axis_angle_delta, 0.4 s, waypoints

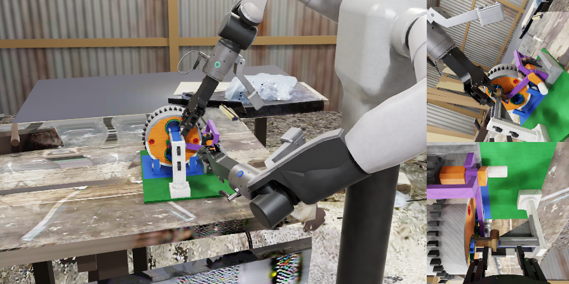R 488 43 151, 51 4 -86, -8 100 -1, 41. L 445 172 128, 45 -89 -5, -38 -14 -91, 17. Camera 489 1137 531, -6 -93 -36, -100 6 0

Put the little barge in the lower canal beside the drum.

right position: -2.3 -0.7 5.1; gripper: 4.0
left position: -0.1 -0.1 0.0; rotation: -0.37 0.13 -0.92 0.1; gripper: 1.6
